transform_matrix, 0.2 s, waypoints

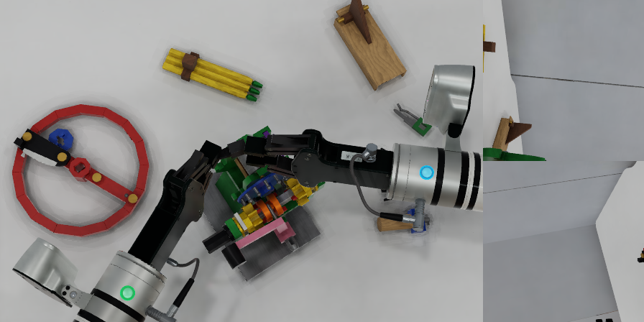R 372 24 215, 28 96 -10, -16 -5 -99, 20. L 376 74 212, 82 -57 -9, 16 6 99, 3. Camera 165 64 935, 27 -3 -96, -11 -99 0
right matrix: 0.948 -0.157 0.276 0.372 -0.287 -0.053 0.956 0.024 -0.135 -0.986 -0.095 0.215; gripper: 0.020
left matrix: 0.557 0.156 0.816 0.376 0.819 0.062 -0.571 0.074 -0.140 0.986 -0.093 0.212; gripper: 0.003

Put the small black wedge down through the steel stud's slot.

right matrix: 0.948 -0.156 0.277 0.375 -0.288 -0.053 0.956 0.031 -0.135 -0.986 -0.095 0.214
left matrix: 0.557 0.157 0.815 0.376 0.819 0.061 -0.571 0.074 -0.140 0.986 -0.095 0.212; gripper: 0.000
